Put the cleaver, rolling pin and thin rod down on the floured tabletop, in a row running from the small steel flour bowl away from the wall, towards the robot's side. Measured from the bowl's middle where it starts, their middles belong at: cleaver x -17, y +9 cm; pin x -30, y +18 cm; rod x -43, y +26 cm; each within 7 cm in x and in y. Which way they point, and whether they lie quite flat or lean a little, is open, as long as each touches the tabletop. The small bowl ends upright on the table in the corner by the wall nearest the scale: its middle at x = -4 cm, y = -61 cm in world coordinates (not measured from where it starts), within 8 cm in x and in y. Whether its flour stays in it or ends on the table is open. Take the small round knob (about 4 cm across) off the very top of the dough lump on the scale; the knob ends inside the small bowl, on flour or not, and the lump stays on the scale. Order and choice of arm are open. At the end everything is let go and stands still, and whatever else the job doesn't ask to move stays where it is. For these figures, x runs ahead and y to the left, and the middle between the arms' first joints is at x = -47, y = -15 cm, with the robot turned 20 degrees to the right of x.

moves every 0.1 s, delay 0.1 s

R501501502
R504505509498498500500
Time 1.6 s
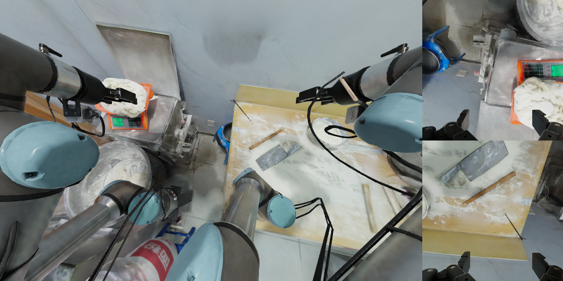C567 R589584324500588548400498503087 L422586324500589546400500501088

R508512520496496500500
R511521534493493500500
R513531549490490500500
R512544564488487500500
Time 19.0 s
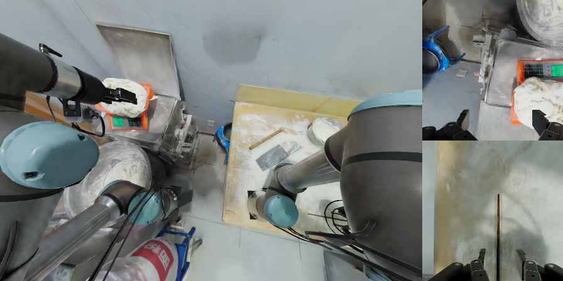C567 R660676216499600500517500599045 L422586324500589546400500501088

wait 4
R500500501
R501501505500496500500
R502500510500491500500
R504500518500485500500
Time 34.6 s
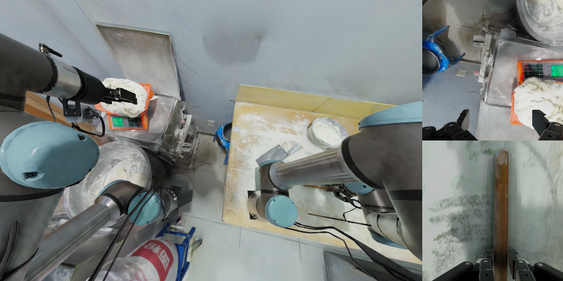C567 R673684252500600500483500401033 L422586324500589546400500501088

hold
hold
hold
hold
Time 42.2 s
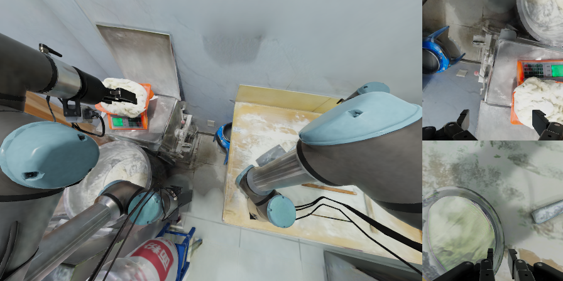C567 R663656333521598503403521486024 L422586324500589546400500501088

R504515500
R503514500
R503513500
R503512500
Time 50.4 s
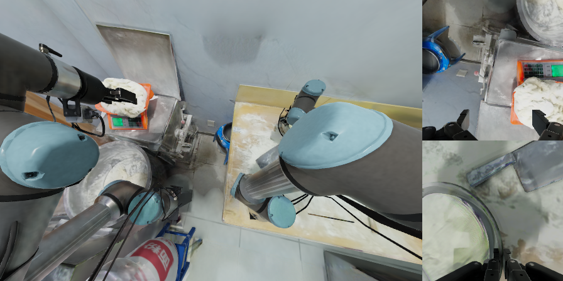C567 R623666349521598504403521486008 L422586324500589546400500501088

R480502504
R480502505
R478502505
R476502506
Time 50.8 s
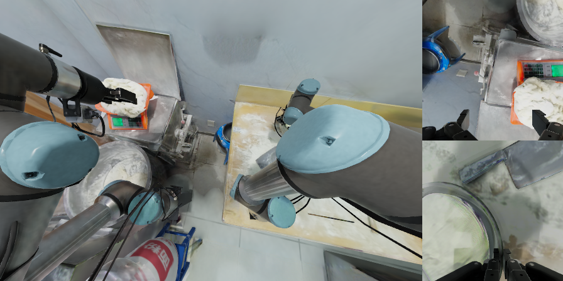C567 R618666350521598503403521486008 L422586324500589546400500501088

R475502506
R475501507
R475502507
R475502507
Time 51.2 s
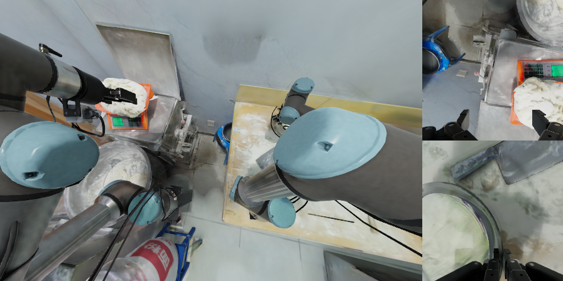C567 R613666352521598504403521486008 L422586324500589546400500501088

R480502505
R480502505
R480502505
R478502505
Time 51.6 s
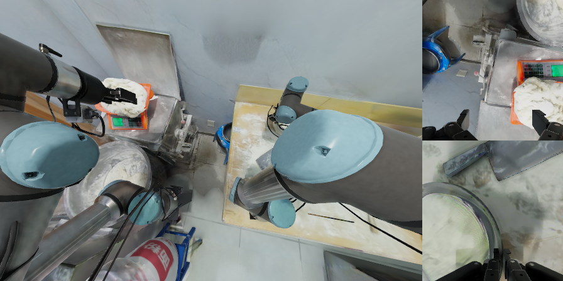C567 R608666353521598504403521486008 L422586324500589546400500501088

R476502506
R476502506
R475502506
R475502506
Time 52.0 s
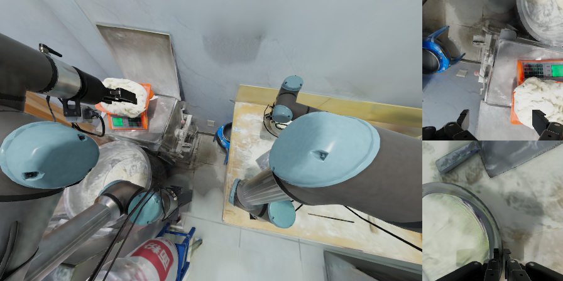C567 R603666355521598504403521486008 L422586324500589546400500501088

R475502506
R480502505
R480502504
R480502504
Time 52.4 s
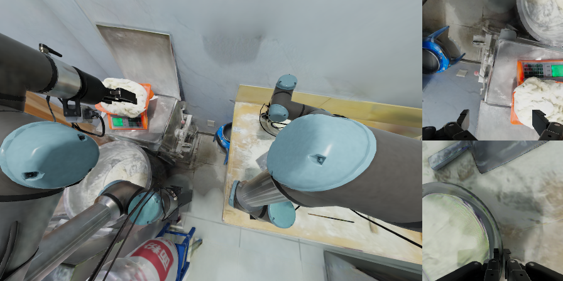C567 R597666356521598504403521486008 L422586324500589546400500501088

R478502505
R476502505
R475502506
R475502506
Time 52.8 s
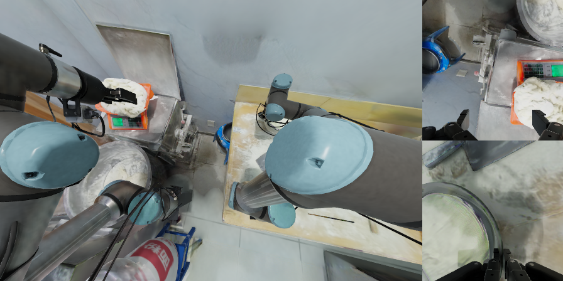C567 R592666357521598504403521486008 L422586324500589546400500501088

R475502506
R475502505
R480502504
R480502504
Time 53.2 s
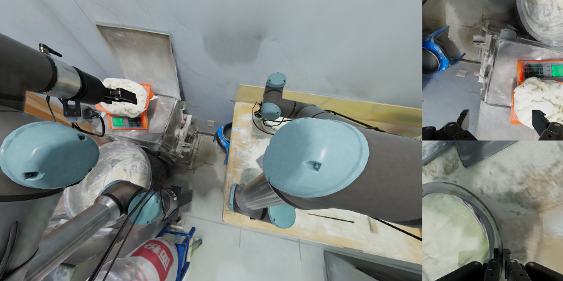C567 R586666359521598504403521486008 L422586324500589546400500501088

R480502504
R478502505
R476502505
R475502505
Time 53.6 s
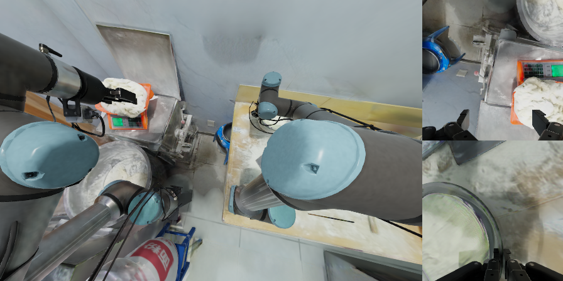C567 R582666360521598504403521486008 L422586324500589546400500501088

R475502505
R475502505
R475502505
R480502504
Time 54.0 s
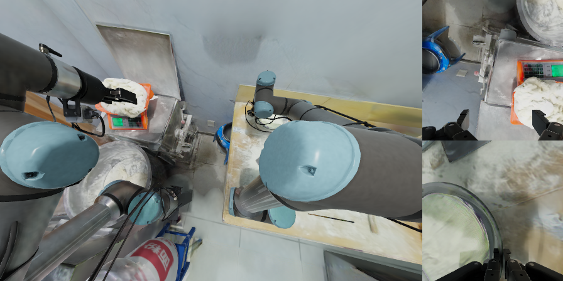C567 R576666362521598504403521486008 L422586324500589546400500501088

R480502504
R480502504
R478502504
R476502504
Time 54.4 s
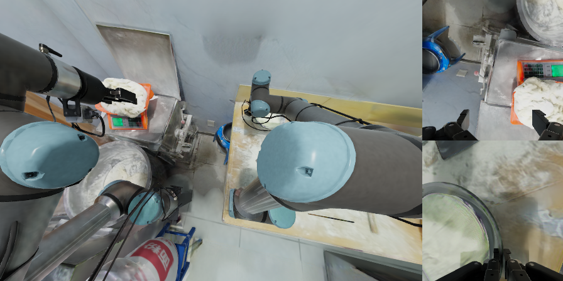C567 R571666363521598504403521486008 L422586324500589546400500501088

R475502504
R475502504
R475502505
R475502505
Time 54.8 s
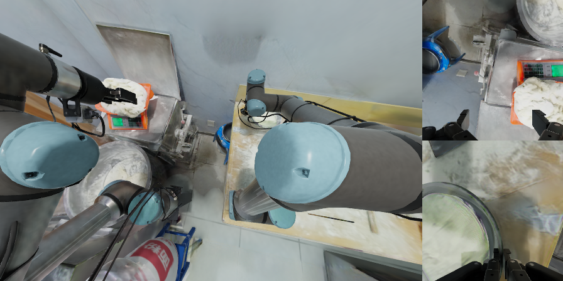C567 R566666364521598504403521486008 L422586324500589546400500501088

R480502504
R483502503
R485503502
R489503501499500500516
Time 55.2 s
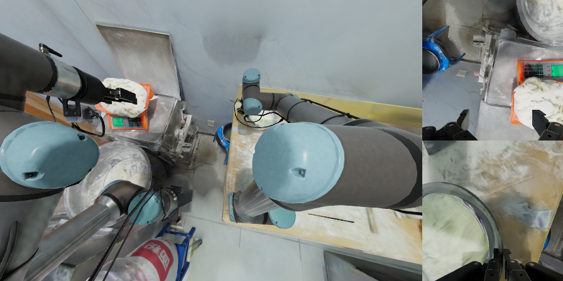C567 R561666365521598504403521486008 L422586324500589546400500501088

R493503500499500500516
R495502500499500500516
R497502499499500500516
R498502499499500500509
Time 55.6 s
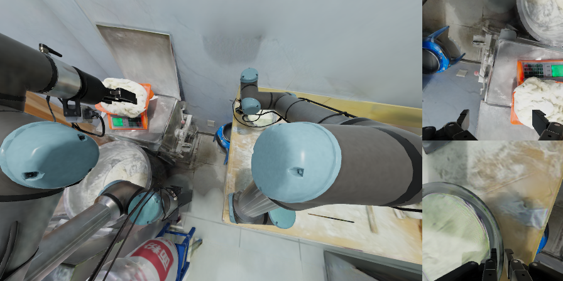C567 R559666366521598503403521486019 L422586324500589546400500501088

R499502499
R499502499
R500502499
hold
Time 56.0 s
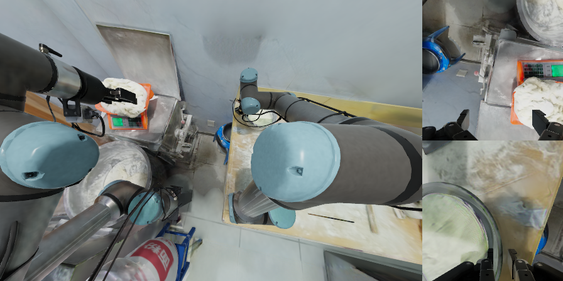C567 R559666365521598503403521486024 L422586324500589546400500501088

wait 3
R499494500
R498488500
R496482500
R496481501
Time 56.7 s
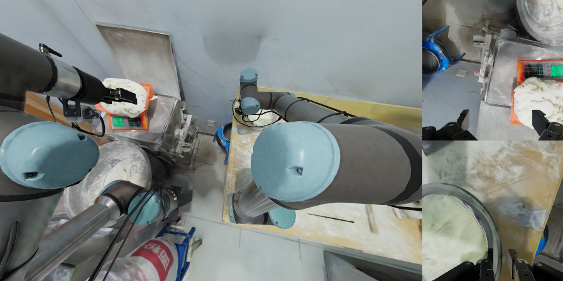C567 R558666365521598502403521486024 L422586324500589546400500501088

R496479500501500500514
R495478500501500500514
R495476500501500500514
R495475500501500500514
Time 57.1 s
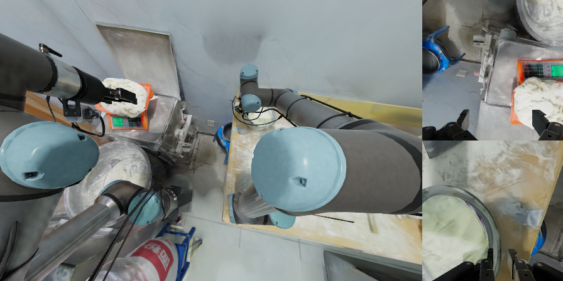C567 R557662365521598502403521486029 L422586324500589546400500501088

R495474500
R495474500
R495473500500500500514
R495473500500500500514
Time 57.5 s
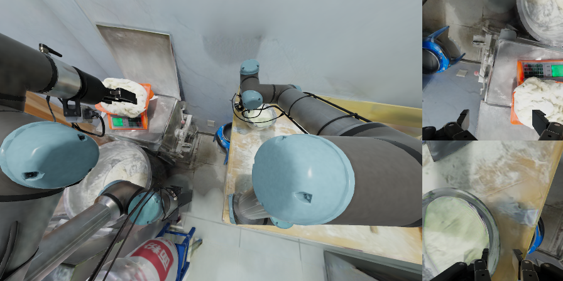C567 R556656365521598503403521486038 L422586324500589546400500501088

R494473500500500500514
R494473500500500500514
R494474500
R495474500
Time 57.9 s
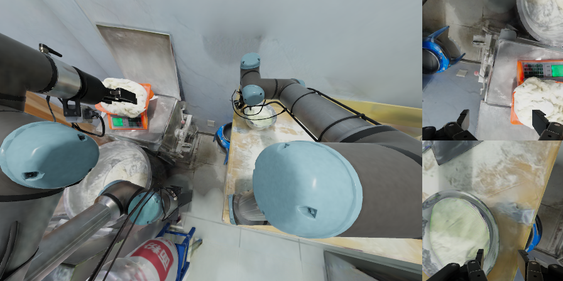C567 R555649365521598502403521486052 L422586324500589546400500501088

R496480500
R497485500
R498491500
R499494500
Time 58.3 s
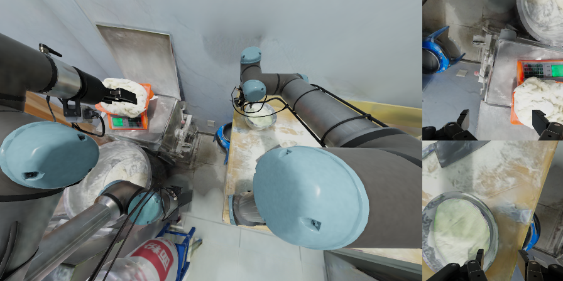C567 R554645365521598502403521486052 L422586324500589546400500501088

R499496500
R500497500
R500498501
hold
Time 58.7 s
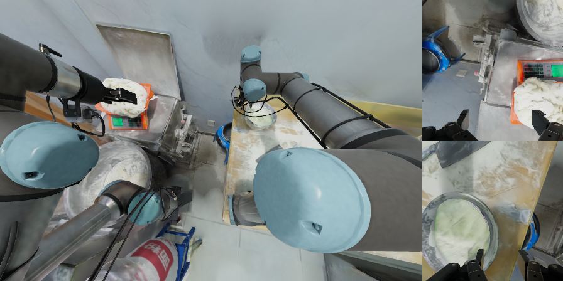C567 R554645365521598502403521486052 L422586324500589546400500501088

hold
R501500500
R503501499499499500500
R506502499498497501500
R510503498497495501500
R515504497496493501500
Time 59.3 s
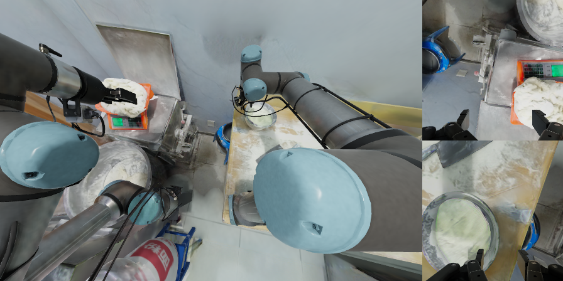C567 R554644365521598502403521485052 L422586324500589546400500501088

R519505497495491501500
R524507495493489501500
R528509494492487502500
R532510492490485502500
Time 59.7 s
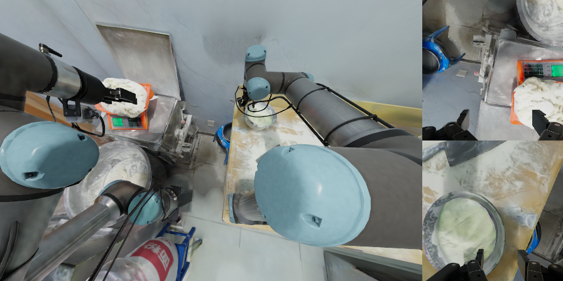C567 R559645364520598500405519477052 L422586324500589546400500501088

R535511491489484503500
R538512489488482504500
R541512488488480505500
R543512486487479506500
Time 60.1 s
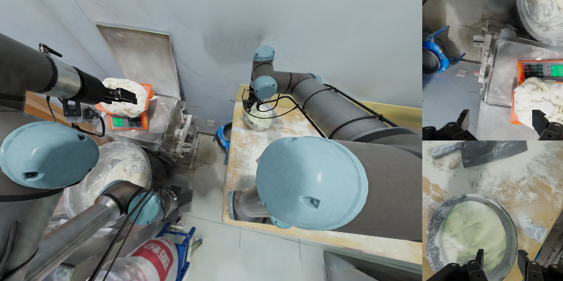C567 R567647362518598494408515463052 L422586324500589546400500501088

R545512485487477508500
R547513483487476509500
R548513481487475510500
R549513479487474511500
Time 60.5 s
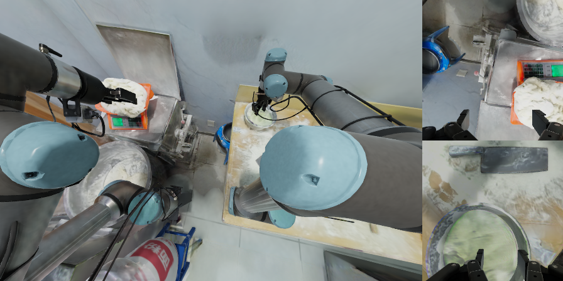C567 R577649359514598487416505446052 L422586324500589546400500501088

R549513477488474513500
R550513475488473514500
R549513473489473516500
R549513471489472517500
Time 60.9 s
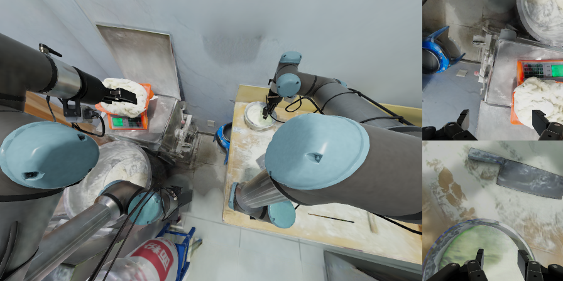C567 R589652354508597479430491429052 L422586324500589546400500501088

R548512470490472518500
R547512468491472519500
R546511467493472520500
R544510467495472521500
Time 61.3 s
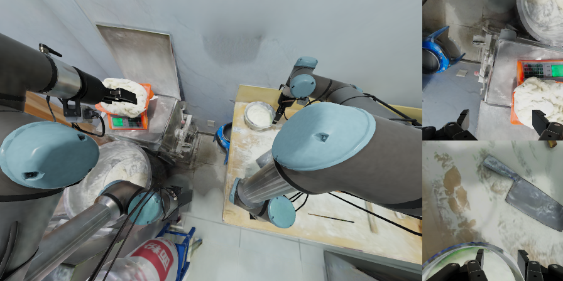C567 R601655347500596472451476416052 L422586324500589546400500501088

R543509466496472522500
R541509465497473523500
R538509464498473524500
R536508463500474524500
